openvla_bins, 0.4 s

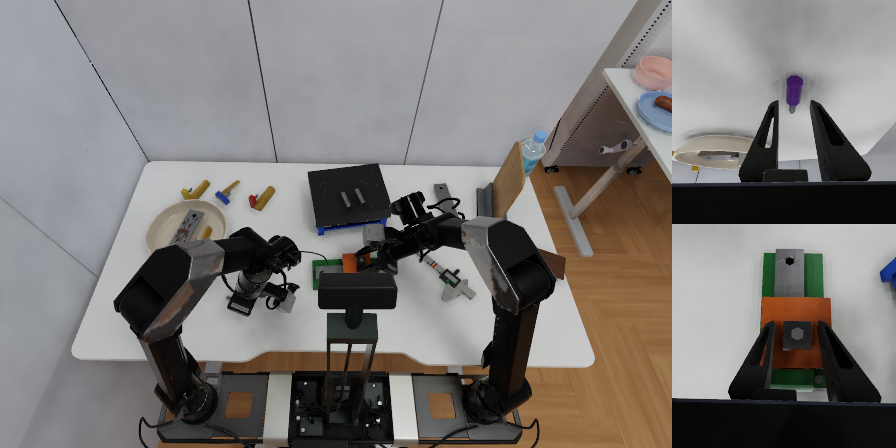R 60 91 888, -78 38 50, -6 -84 54, 40. L -215 173 861, -34 44 83, -29 80 -53, 30. Camera 853, 1 -55 -83

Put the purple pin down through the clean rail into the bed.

130 123 122 127 127 128 111 127 129 131 128 128 128 81
